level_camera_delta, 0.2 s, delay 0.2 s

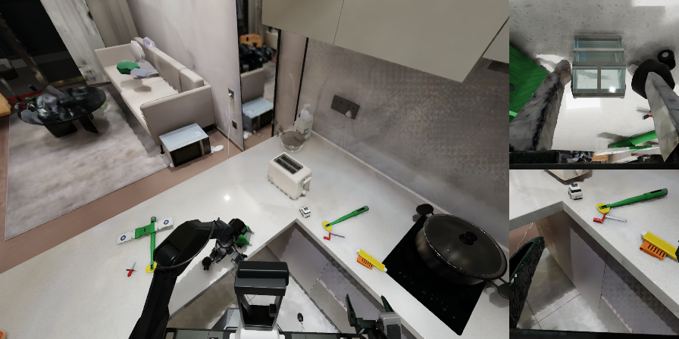R 338 750 168, 2 18 98, 100 1 -3, 101. L -149 909 380, -22 96 15, -58 -1 -81, 65. Camera 966, 0 72 70, 100 0 0

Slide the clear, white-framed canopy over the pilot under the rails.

L522495487530502540501
